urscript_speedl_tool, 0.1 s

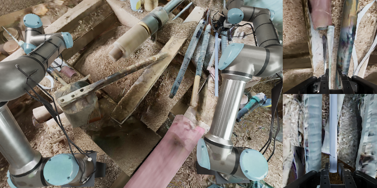R 524 924 899, 0 100 5, -98 -1 17, 27. L -638 874 690, -34 94 9, -61 -15 -78, 23. Camera 968, -2 91 42, 100 2 0

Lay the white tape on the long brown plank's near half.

speedl(in_tool([0.000, 0.000, 0.000, 0.00, 0.00, 0.00]), a=5) # right
rq_move(175) # right
speedl(in_tool([0.000, 0.000, 0.000, 0.00, 0.00, 0.00]), a=5) # left
rq_move(188) # left
